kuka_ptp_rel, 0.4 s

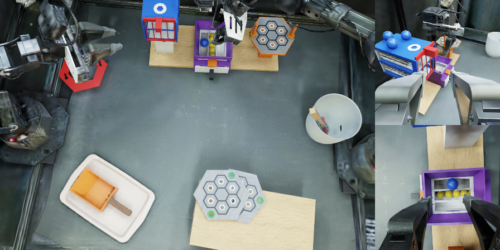R joints -39 23 -10 23 57 -49, 279 -10 129, -5 46 -89, 100 4 -3, 41. L joints 30 -55 61 9 8 -9, 151 214 270, 49 -83 -27, -86 -51 0, 29. Camera -225 24 916, 29 2 -96, 10 -99 1

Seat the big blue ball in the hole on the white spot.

R: PTP_REL {A1 0.30, A2 3.21, A3 -2.36, A4 0.00, A5 -1.86, A6 0.76}
R: GRIP(39.6)
L: GRIP(29.9)
